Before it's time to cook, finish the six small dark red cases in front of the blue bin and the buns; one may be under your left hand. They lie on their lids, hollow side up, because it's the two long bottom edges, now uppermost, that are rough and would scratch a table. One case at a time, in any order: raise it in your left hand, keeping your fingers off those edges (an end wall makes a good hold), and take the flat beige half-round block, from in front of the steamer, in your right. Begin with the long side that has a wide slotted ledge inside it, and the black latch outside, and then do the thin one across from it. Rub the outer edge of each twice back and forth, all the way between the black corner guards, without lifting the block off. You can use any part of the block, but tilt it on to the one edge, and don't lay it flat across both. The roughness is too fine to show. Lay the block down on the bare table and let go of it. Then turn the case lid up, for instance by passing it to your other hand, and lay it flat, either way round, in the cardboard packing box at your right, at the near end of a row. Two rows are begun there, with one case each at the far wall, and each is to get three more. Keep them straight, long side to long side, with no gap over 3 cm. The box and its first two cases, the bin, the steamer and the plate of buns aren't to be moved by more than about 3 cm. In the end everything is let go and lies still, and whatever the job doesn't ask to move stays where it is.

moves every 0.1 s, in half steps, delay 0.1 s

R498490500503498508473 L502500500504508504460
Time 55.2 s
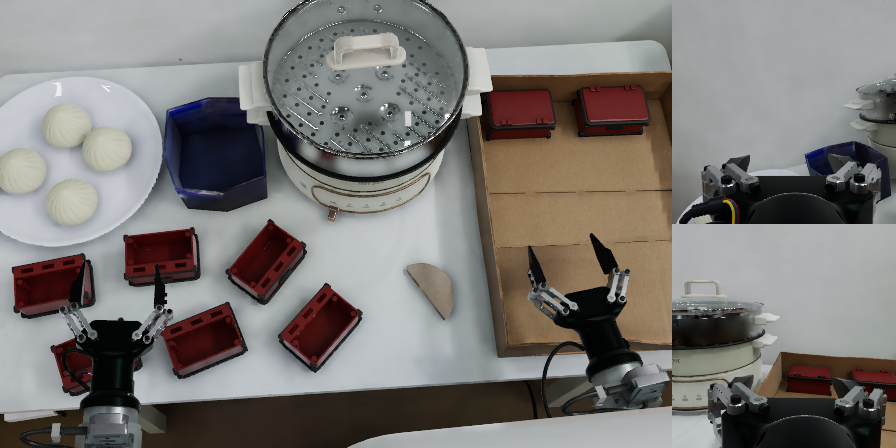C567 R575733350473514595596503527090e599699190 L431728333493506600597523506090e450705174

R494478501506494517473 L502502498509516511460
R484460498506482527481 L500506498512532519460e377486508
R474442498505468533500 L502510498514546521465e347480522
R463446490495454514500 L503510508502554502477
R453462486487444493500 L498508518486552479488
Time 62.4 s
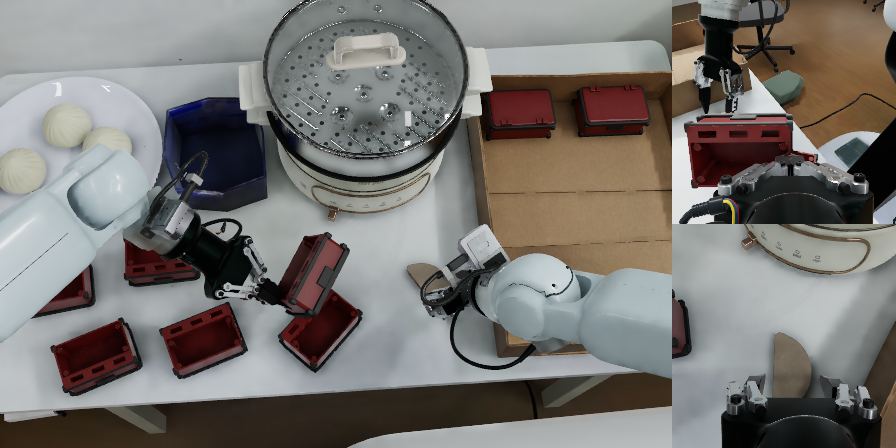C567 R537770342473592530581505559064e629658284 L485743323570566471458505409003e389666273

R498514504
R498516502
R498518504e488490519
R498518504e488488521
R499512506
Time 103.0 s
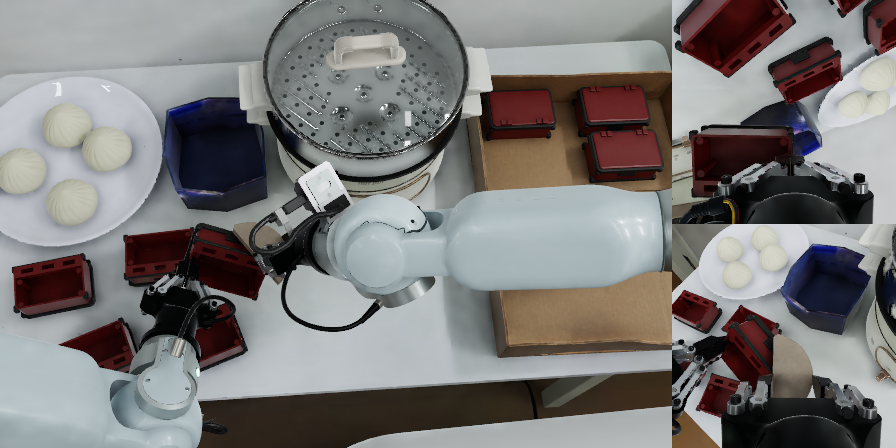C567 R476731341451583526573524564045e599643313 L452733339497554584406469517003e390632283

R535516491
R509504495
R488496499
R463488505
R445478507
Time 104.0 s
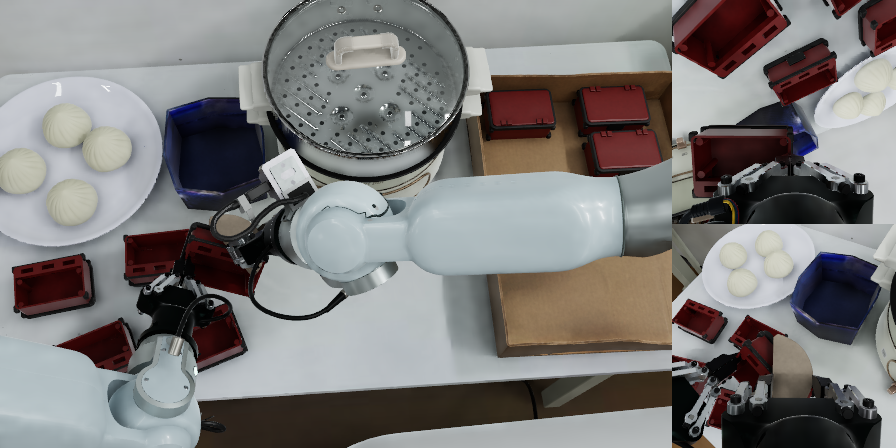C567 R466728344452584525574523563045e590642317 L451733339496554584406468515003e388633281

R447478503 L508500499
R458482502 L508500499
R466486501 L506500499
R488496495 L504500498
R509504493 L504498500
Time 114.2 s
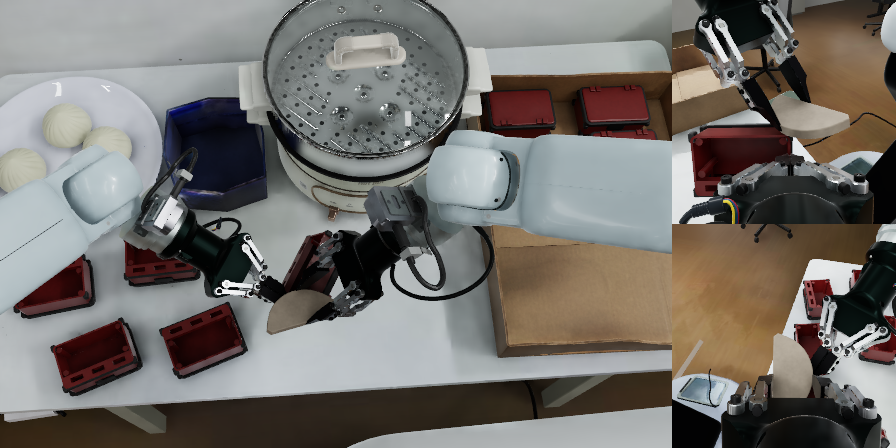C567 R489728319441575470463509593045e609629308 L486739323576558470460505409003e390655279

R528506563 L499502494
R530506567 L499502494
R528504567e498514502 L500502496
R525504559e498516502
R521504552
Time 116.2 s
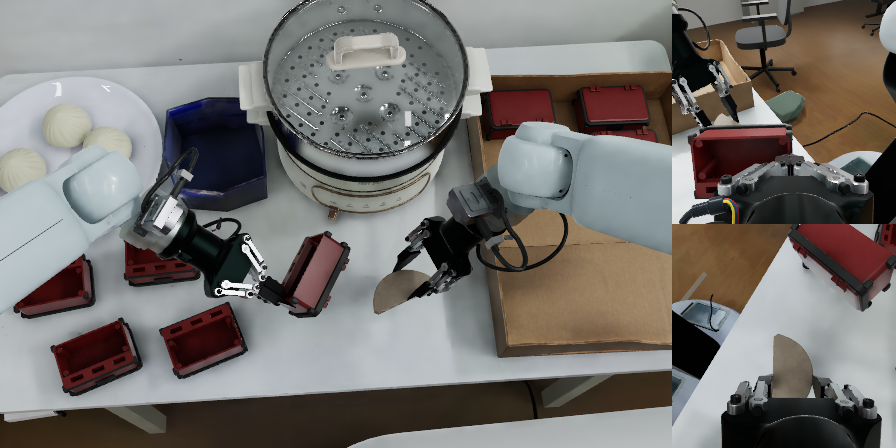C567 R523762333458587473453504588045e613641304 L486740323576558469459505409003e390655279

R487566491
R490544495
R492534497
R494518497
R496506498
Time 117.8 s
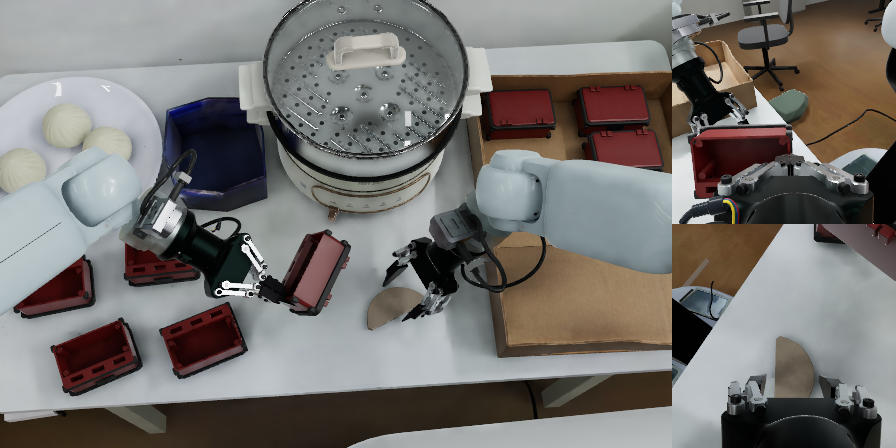C567 R521770331459587472452505587062e611648305 L486739324577558474460513409003e387654275

R500382504497502516500 L510462497552494479499
R487360505493506533528 L513452491559494473499
R478354498488508545528e568496444 L515450489563494472499
R476360496485510553519e562518442 L513452489563492474499e465520406
R467362489482510561505 L515452489563492472499e476526415
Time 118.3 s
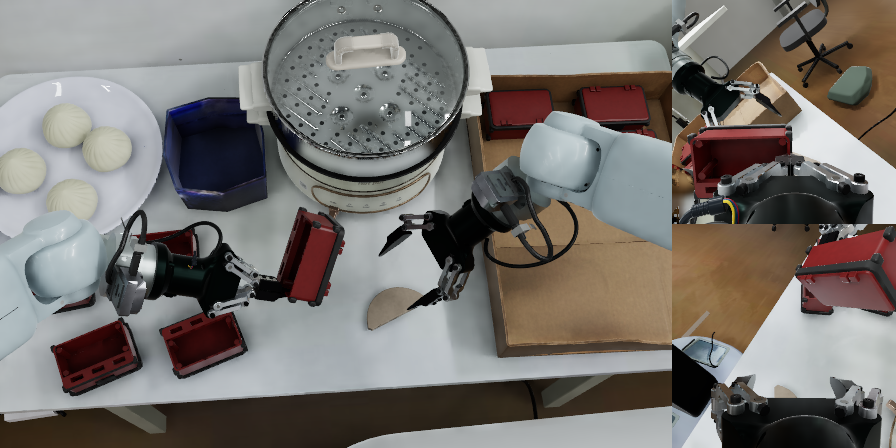C567 R516735329434567467454499589089e622643297 L488730325589545511474567430003e377654257

R467370485480510560500 L515452489563492472499
R465372489480510560500 L513456489563492474499
R455378484480510558500 L511456493563492474499
R444386479481508556500e504554478 L509460495563492474499
R432428472486504537500e493554489 L506466499559492475499
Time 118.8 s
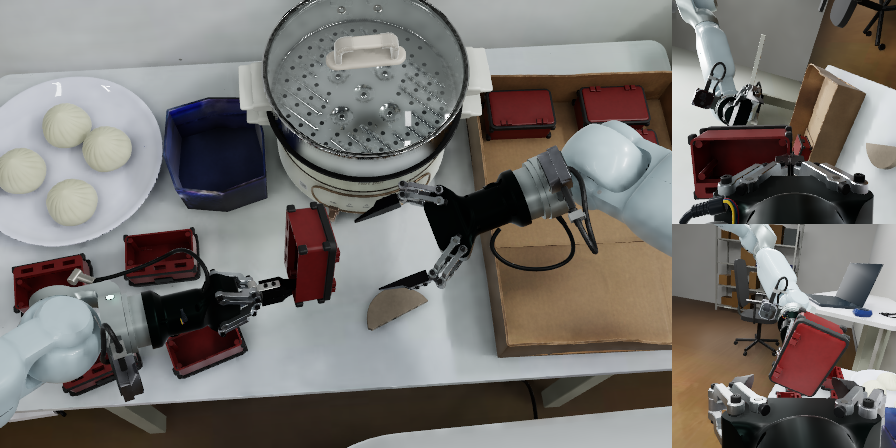C567 R504700326408516466464492593089e627649290 L491717325594507534499598482003e374661245

R426470471492502521500 L506468499554492477499
R438490472497498510500 L504478500540494484499
R454498478 L502488500527496489499
R473498489 L500492504515498493499
R487498493e496518498
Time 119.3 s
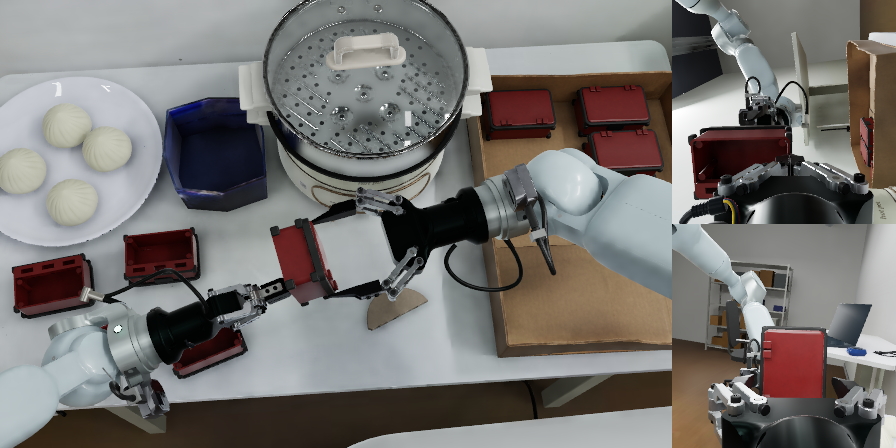C567 R491697321406507466466492594089e625656290 L492712324592483536513598515003e377669245

R494500495500500500460e501518492
R496498496500500502460
R498498498500500500460
R500498498500498500460
R500498496500498500460
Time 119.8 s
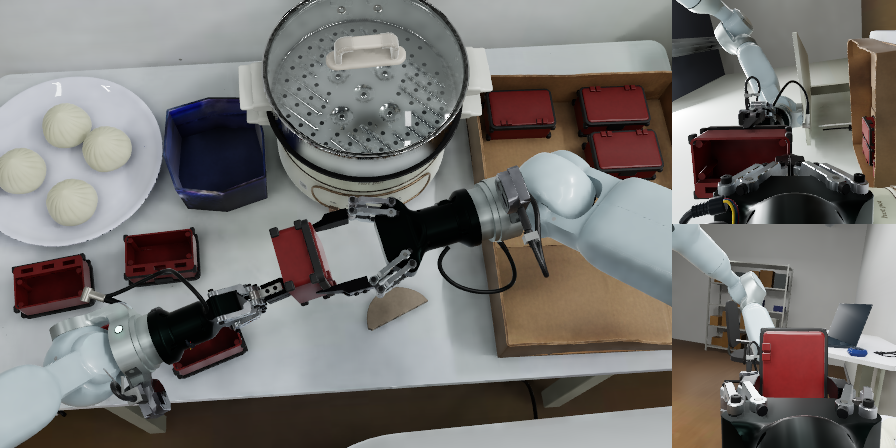C567 R491697321406507466466492594073e624658290 L492712324592483536513598515003e378669245

R500498496502498500460
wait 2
L500500500500500500524
L500500500500500500524
L480504494500500502519
R500498504 L461508486500500502505
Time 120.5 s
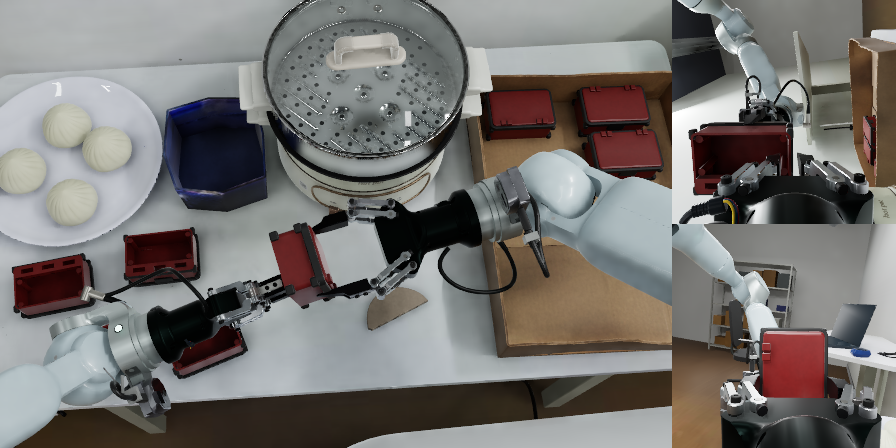C567 R491697320407507465465491593073e625658289 L491711324591482536513598516025e376667243

R517496510 L430528479493498515500
R537494516 L412548476485496531500
R571504531503504486490e531486471 L416558478479494550500
R596512543509504473490e540472464 L433558482474494560500
R616522553514504459490 L445550483474496562500
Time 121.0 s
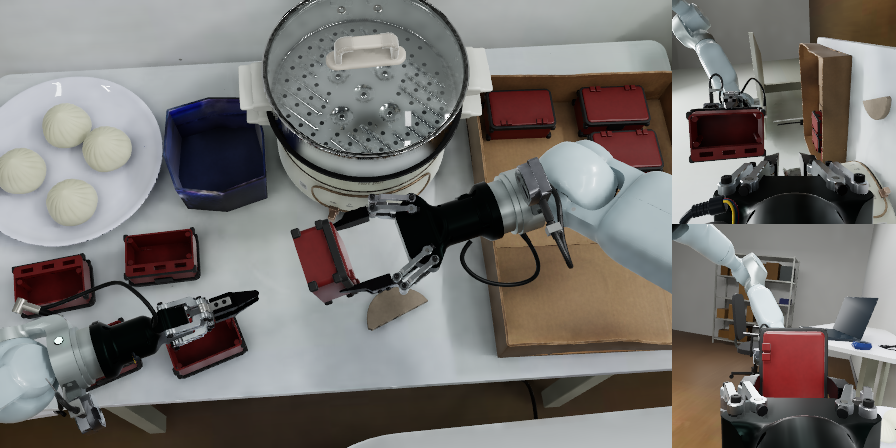C567 R502699323408516464463493593073e628655286 L472724320590519540479598501025e371654234

R621530558517504449490 L447550483474496562500
R623530562519506444490 L449546487474494560500
R621534558520504442490 L449548485474496560500
R620532553520502442490 L449548485474496562500
R615530555520504442490 L449548489476496562500
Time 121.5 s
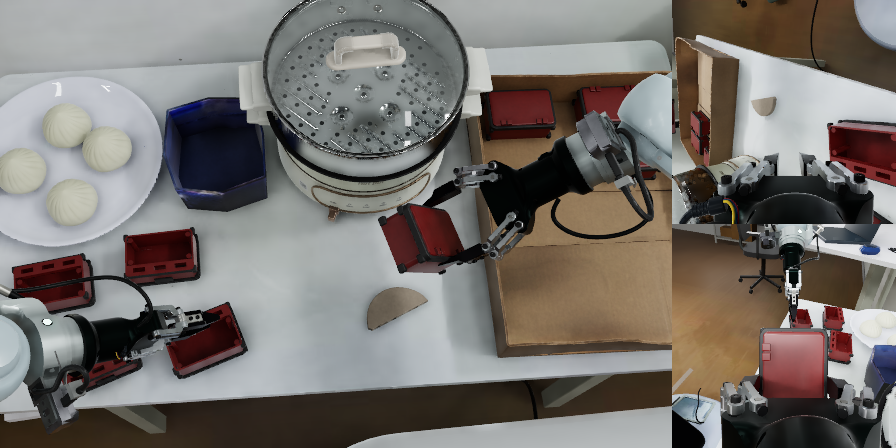C567 R532711335429565472462499593073e635644282 L456739316559574532430567475025e369645230

R611534559517506445490e502480500 L453548490476496562500
R605540560515504447490e495486510 L453550490474496562500e518560570
R596548569513508451490 L457546490477496556500e527568579
R585552574512510455490 L461548490477496550500
R577562578508514461490 L467540491482496539500
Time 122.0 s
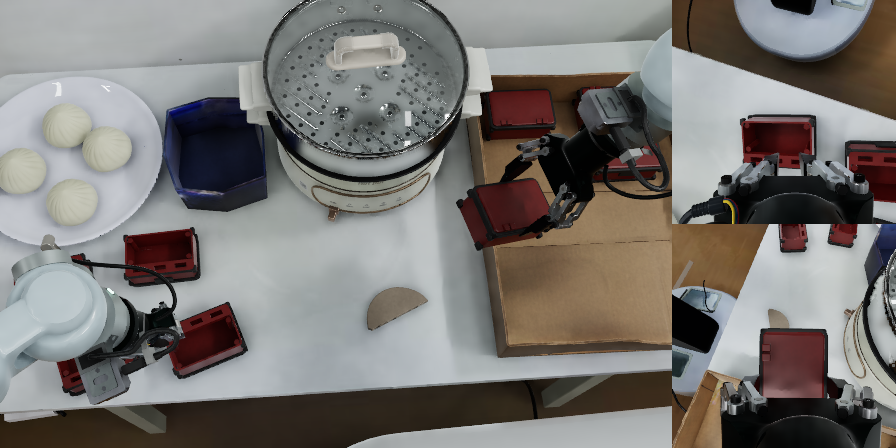C567 R557724349463591484467503595073e633639284 L444750314514598516409519462025e372654242

R569568583505516464490 L478528496487498527500
R556574588505518470490 L484516497493498515500
R544578591504520476490 L496506500
R534580584502520482490 L496502500
R525578579499520486490 Le497484508
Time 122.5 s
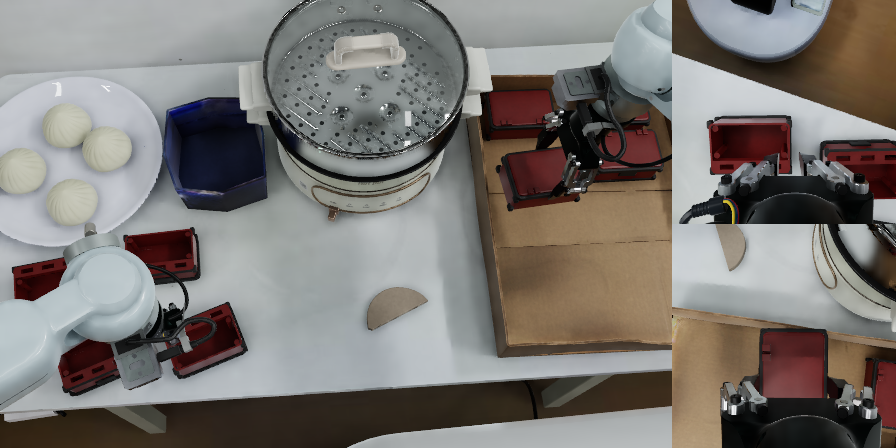C567 R574743374488599494486505599073e622642297 L441754314497600508408501460025e376660252

R514560560499516492490 L498502498e497482508
R506544541499512494490 L496500500
R502522518498506498490
R497510506
hold
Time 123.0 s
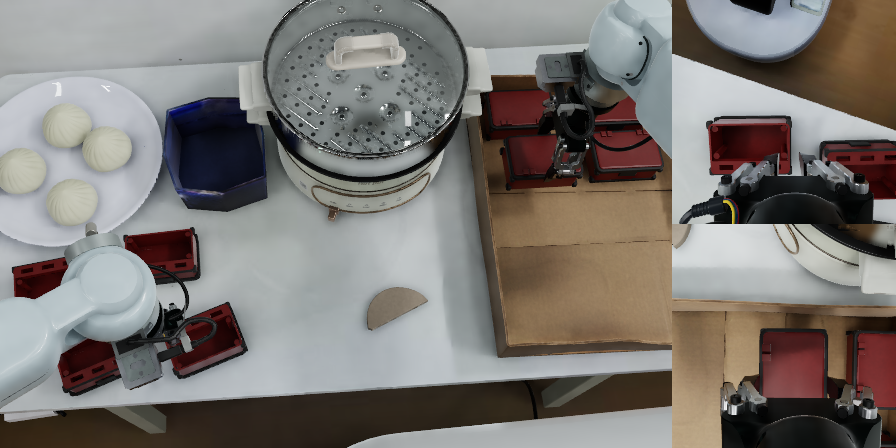C567 R576752383492600494495506600073e612647304 L441754313497600508408501460025e376659253

hold
hold
hold
hold
hold
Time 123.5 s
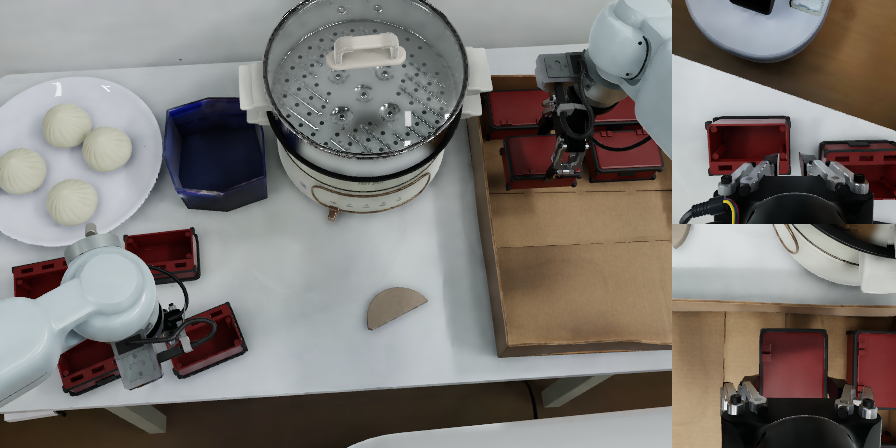C567 R576752383492599494495506600073e610648306 L441754313497600508408500460025e376658253

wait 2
R498506520
R496510538
R492534543
R488554539
R490560519 L502516496
R491550505 L505532492e501498506
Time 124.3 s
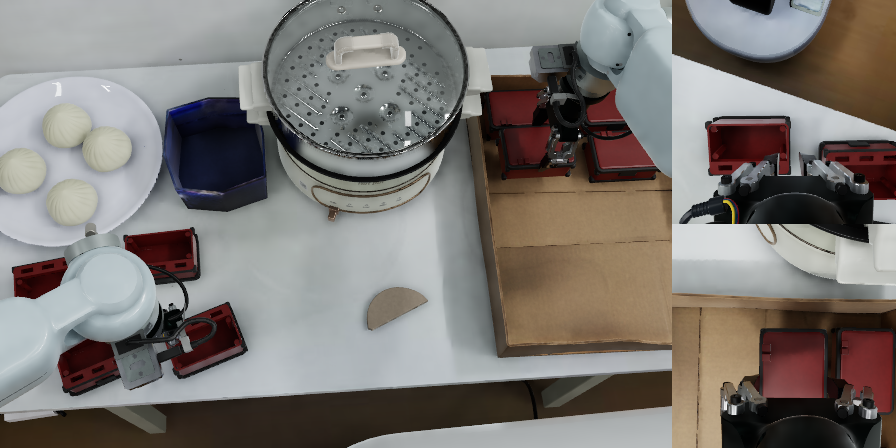C567 R576761391492599494495506600073e601653310 L440755314497600509408501460025e376658254

R496538500 L505544490e503502508
R498532500 L500542496
R498520502 L500536498
R498510502 L501532494
R498502502502500500514 L502524496
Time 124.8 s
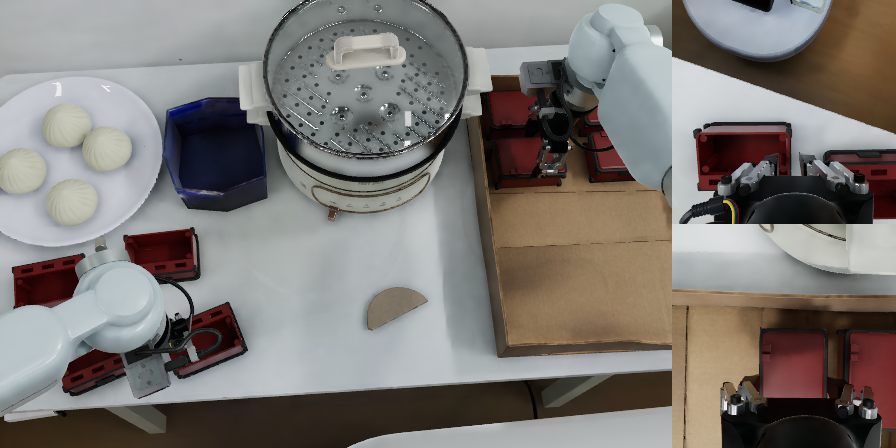C567 R576768391492599493495506600073e596657311 L441764313497600508408501460025e377660255

R498502502502500500511 L502520496
R504478500500500500509 L502514498
R508456501 L502510498
R504422478502494498500 L502506498500502498476
R499404450502488496500 L502504498500502498476
